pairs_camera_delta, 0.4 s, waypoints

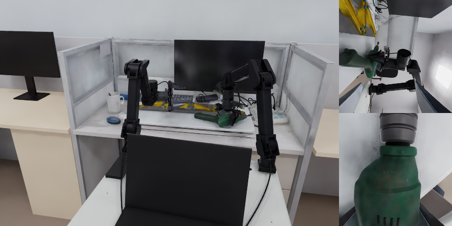R 315 48 1366, 8 90 42, 50 33 -80, 70. L 77 -93 1399, 100 0 -1, -1 -97 -25, 87. Camera 593, 1 -92 -39

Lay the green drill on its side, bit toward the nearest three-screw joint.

R: position x=+2 y=-30 z=-14 rotation rx=-0.1 ry=+0.1 rz=-0.2 grip=-41 | L: rotation rx=+0.0 ry=+0.1 rz=+0.0 grip=+1
